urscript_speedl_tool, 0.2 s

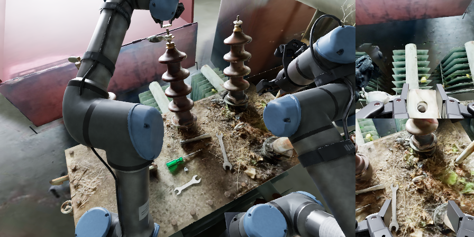R 319 471 493, -1 87 49, 100 -1 4, 71. L -61 372 829, -16 84 52, 93 -4 35, 36. Camera 903, -2 78 63, 100 2 0

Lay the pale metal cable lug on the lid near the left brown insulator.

speedl(in_tool([0.162, -0.121, 0.029, 0.32, 0.07, -0.47]), a=5) # right
rq_move(80) # right
speedl(in_tool([-0.053, -0.118, -0.078, 0.02, 0.03, 0.02]), a=5) # left
rq_move(255) # left
